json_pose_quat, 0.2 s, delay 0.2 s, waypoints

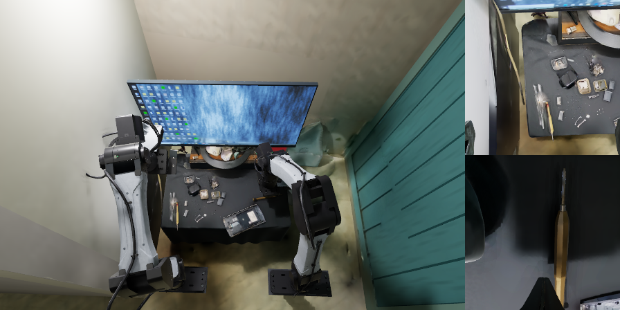R 324 -107 35, -1 0 -100, -98 -21 1, 0. L 282 257 322, 49 0 -87, 0 -100 0, 98. Camera -97 37 982, 53 -1 -85, 2 -100 2
{"right": {"position": [0.324, -0.107, 0.035], "rotation": [0.004, 0.778, -0.628, -0.005], "gripper": 0.000}, "left": {"position": [0.282, 0.257, 0.322], "rotation": [0.001, 0.968, -0.002, 0.251], "gripper": 0.098}}

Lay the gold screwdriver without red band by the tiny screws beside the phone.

{"right": {"position": [0.312, -0.109, 0.031], "rotation": [0.005, 0.778, -0.628, -0.006], "gripper": 0.030}}
